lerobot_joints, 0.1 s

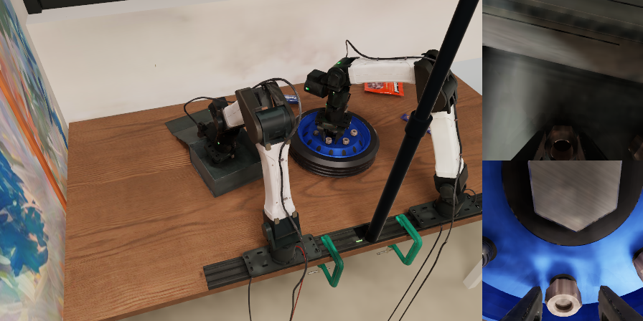R joints 36 116 94 -69 -1 74, 315 -31 96, -2 -1 -100, -63 -78 2, 37. L joints 6 109 63 -22 -7 -16, 402 323 26, 34 17 -92, 42 -91 -1, 20. Camera -487 511 912, 68 -21 -70, -29 -96 0
{"right_j1.pos": 35.9, "right_j2.pos": 115.8, "right_j3.pos": 94.5, "right_j4.pos": -68.7, "right_j5.pos": -0.7, "right_j6.pos": 73.6, "right_grip.pos": 38, "left_j1.pos": 6.1, "left_j2.pos": 109.2, "left_j3.pos": 63.3, "left_j4.pos": -22.4, "left_j5.pos": -7.1, "left_j6.pos": -16.5, "left_grip.pos": 21}

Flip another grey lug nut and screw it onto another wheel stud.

{"right_j1.pos": 36.6, "right_j2.pos": 115.6, "right_j3.pos": 94.4, "right_j4.pos": -68.1, "right_j5.pos": 0.3, "right_j6.pos": 32.8, "right_grip.pos": 38, "left_j1.pos": 5.8, "left_j2.pos": 96.9, "left_j3.pos": 62.1, "left_j4.pos": -26.1, "left_j5.pos": -7.2, "left_j6.pos": -16.7, "left_grip.pos": 14}
